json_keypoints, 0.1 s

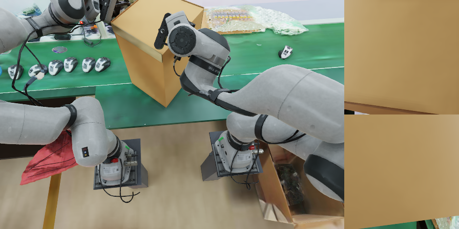R 355 -72 387, 72 -14 -68, 57 -45 69, 72. L 549 160 382, 28 -67 -69, -56 47 -68, 72. Camera -259 38 965, 43 -4 -90, -9 -100 0
{"right": {"points": [269.4, -55.2, 468.8, 329.2, -51.4, 355.2, 381.3, -92.9, 418.3]}, "left": {"points": [515.0, 240.4, 464.4, 522.9, 181.6, 350.5, 574.2, 138.5, 413.3]}}

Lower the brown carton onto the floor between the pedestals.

{"right": {"points": [292.1, -51.4, 518.2, 355.0, -36.6, 407.3, 409.7, -72.7, 471.1]}, "left": {"points": [498.0, 204.9, 503.2, 503.0, 141.5, 391.6, 554.4, 99.8, 455.3]}}
